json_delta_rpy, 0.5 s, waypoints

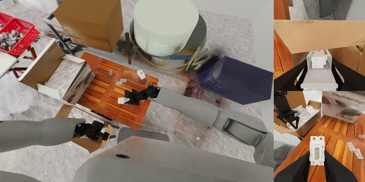R 341 181 151, -21 80 -56, 97 25 -2, 31. L 124 313 73, -2 -22 -98, -97 24 -3, 57. Base. Head 9 69. Camera 150 70 873, 35 6 -93, 16 -99 0

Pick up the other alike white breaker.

{"right": {"position": {"x": -54.9, "y": -13.8, "z": 5.9}, "rotation": {"roll": 6.3, "pitch": 1.5, "yaw": 2.0}, "grip": 0.29}, "left": {"position": {"x": -3.7, "y": -0.1, "z": -0.4}, "rotation": {"roll": -0.1, "pitch": 1.0, "yaw": -0.2}, "grip": 0.58}, "head": {"pan": 0.0, "tilt": 0.1}}
